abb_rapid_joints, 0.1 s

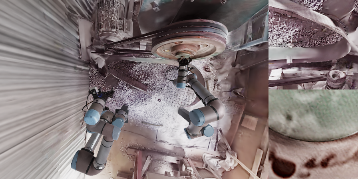R joints 113 -46 96 -228 -115 155, 726 -129 758, 100 -4 -4, -2 -89 45, 0. L joints 72 -126 111 -102 -80 -15, 374 516 926, 49 2 -87, 0 100 2, 88. Camera 452 265 1723, -9 4 -99, 7 -100 -5
T_ROB_R: MoveAbsJ [112.6,-45.5,95.7,-228.2,-114.9,154.6], vmax, fine, tool0;
T_ROB_R: g_MoveTo 0.0;
T_ROB_L: MoveAbsJ [72.1,-126.1,110.9,-101.7,-80.5,-14.9], vmax, fine, tool0;
T_ROB_L: g_MoveTo 87.6;

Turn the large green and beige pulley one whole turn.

T_ROB_R: MoveAbsJ [116.1,-42.2,91.5,-226.8,-117.8,172.5], vmax, fine, tool0;
T_ROB_R: g_MoveTo 0.1;
